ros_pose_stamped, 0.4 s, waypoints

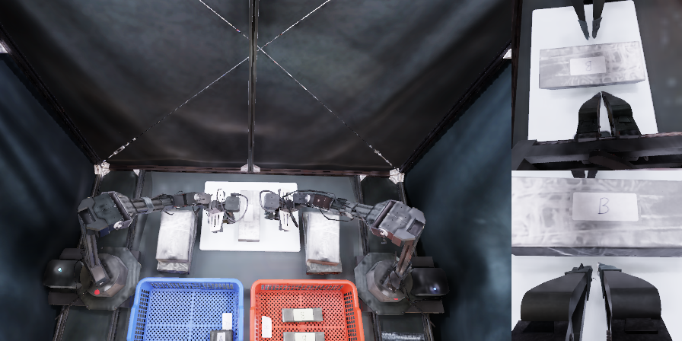R 230 -66 44, 2 62 -78, 100 0 3, 0. L 218 61 24, -3 -59 -81, -100 1 3, 0. Camera -211 -1 1255, 46 -2 -89, 1 -100 3
right_pose: {position: {x: 0.2303, y: -0.0660, z: 0.0444}, orientation: {x: -0.664, y: -0.672, z: -0.243, w: 0.223}}
right_gripper: {position: 0.0000}
left_pose: {position: {x: 0.2180, y: 0.0613, z: 0.0236}, orientation: {x: 0.671, y: -0.673, z: 0.210, w: 0.229}}
left_gripper: {position: 0.0000}

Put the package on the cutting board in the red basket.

right_pose: {position: {x: 0.2306, y: -0.0730, z: 0.0305}, orientation: {x: -0.669, y: -0.672, z: -0.227, w: 0.223}}
left_pose: {position: {x: 0.2228, y: 0.0626, z: 0.0280}, orientation: {x: 0.670, y: -0.674, z: 0.215, w: 0.225}}
left_gripper: {position: 0.0006}
